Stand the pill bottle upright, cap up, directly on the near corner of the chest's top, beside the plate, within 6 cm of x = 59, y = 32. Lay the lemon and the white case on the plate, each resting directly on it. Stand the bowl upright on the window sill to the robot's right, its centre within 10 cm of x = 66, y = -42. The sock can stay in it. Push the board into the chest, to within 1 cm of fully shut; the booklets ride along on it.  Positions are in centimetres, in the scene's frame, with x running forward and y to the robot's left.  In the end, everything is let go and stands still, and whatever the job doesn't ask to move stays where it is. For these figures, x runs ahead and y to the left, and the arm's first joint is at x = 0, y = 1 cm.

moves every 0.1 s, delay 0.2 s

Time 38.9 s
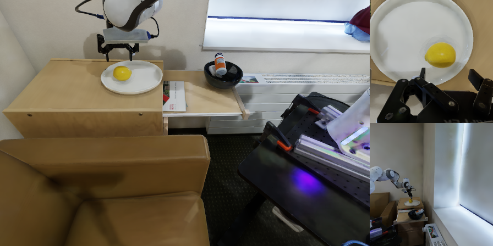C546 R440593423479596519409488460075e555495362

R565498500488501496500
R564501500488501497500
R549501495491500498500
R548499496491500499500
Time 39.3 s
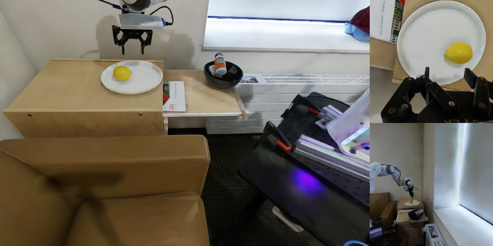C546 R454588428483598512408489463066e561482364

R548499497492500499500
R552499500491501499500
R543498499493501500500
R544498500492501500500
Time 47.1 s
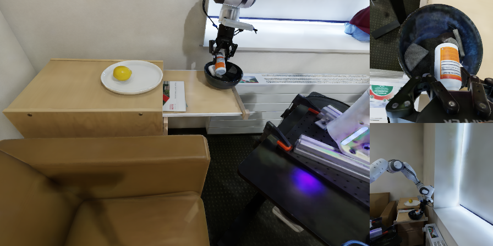C546 R547607457491592462403483483049e591471393

R480456467517494502490
R477469460516494501490
R486482468511496500490
R486489470510497500490
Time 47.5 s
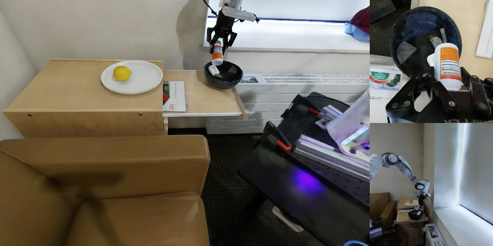C546 R539594452486597479404482477049e592459383

R484492473510497500490
R478492472511497500490
R481492477508497500490
R477491475509497500490
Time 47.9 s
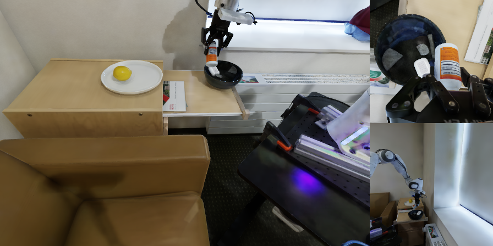C546 R533593445485598488405482474049e592454376

R476491475511497500490
R472492473513496501490
R478493477510496500490
R476493475510496501490
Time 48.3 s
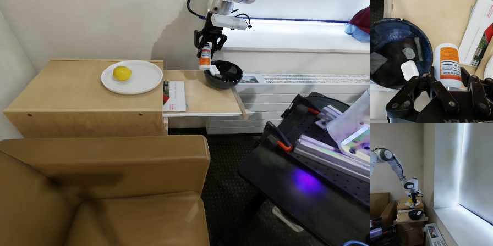C546 R524592437483599498406484470049e590452370

R475492477511497501490
R471492475512497501490
R478493480510497500490
R477493479510497501490
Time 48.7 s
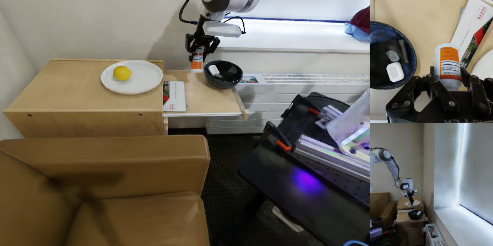C546 R514592427480598510407485466049e587451364

R475493480512497501490
R471494479513497501490
R476496483511497500490
R473498482511497500490
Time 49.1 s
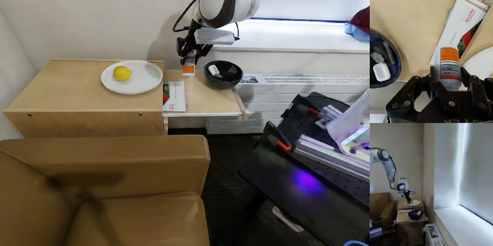C546 R506590419477595520409486462049e583451356

R471499484512497500490
R467499483514497501490
R472500488512497500490
R470501486513497500490
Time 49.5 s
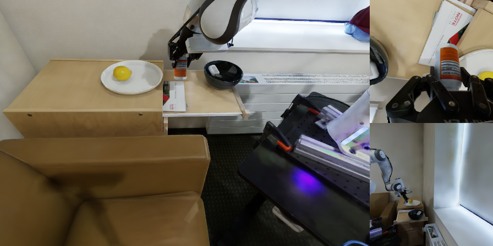C546 R499590411475593527410487459049e579452347

R467499487514497500490
R461497486516497501490
R464497490514497501490
R460498489514497501490
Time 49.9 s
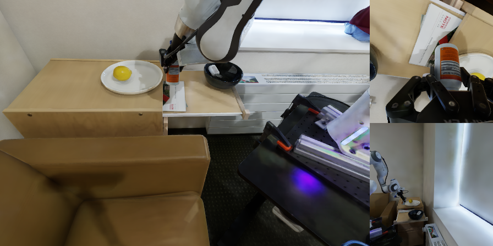C546 R491590402472589536411490456049e573457333

R458498489515497501490
R454496488516497501490
R459496491514498501490
R463504493515498502490
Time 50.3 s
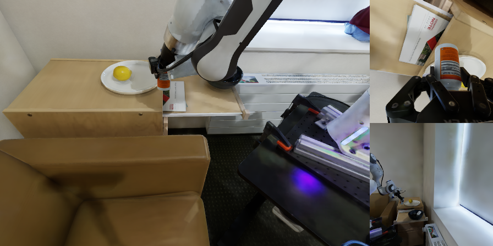C546 R483591394470584544412493453049e569464320

R469510498516498502490
R472512501517497502490
R473510502517497502490
R476508504514497502490
